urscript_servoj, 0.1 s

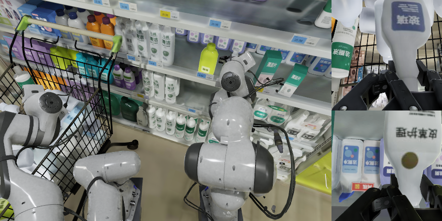R joints -35 -41 25 -160 -24 190 37, 520 -304 468, 87 -29 -39, 31 95 -3, 38. L joints 10 -78 40 -162 82 123 -61, 201 632 424, 31 73 -60, -93 38 -2, 38. Camera -311 16 1141, 60 1 -80, 2 -100 0
servoj([-0.6175, -0.7182, 0.4430, -2.7882, -0.4169, 3.3076, 0.6396]) # right
rq_move(146) # right
servoj([0.1782, -1.3577, 0.7044, -2.8340, 1.4310, 2.1514, -1.0602]) # left
rq_move(147) # left

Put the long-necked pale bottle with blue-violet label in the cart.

servoj([-0.6857, -0.7039, 0.4772, -2.8054, -0.4085, 3.3714, 0.6489]) # right
rq_move(254) # right
servoj([0.1776, -1.3826, 0.7527, -2.8292, 1.4841, 2.2192, -1.1300]) # left
rq_move(255) # left
